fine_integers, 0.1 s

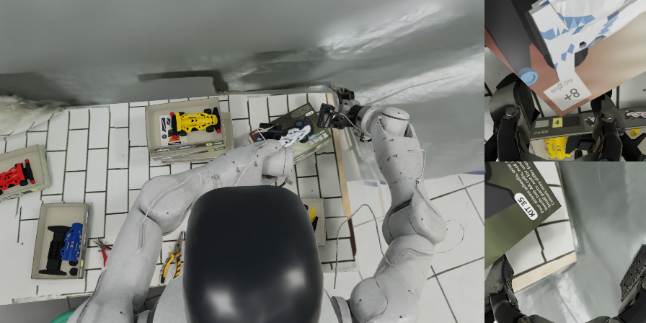R 620 -302 96, 61 56 -56, 77 -24 60, 120. L 431 -112 59, 22 -7 -97, -18 -98 3, 60. Camera 62 -7 1321, 30 -1 -95, -7 -100 -1
62013,-30150,9632,19698,19187,14565,12020,43109,-11242,5883,30633,-2720,3438,6046

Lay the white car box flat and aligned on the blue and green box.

61816,-29474,9339,19717,19413,14678,12020,43117,-11227,5871,30636,-2724,3446,5844
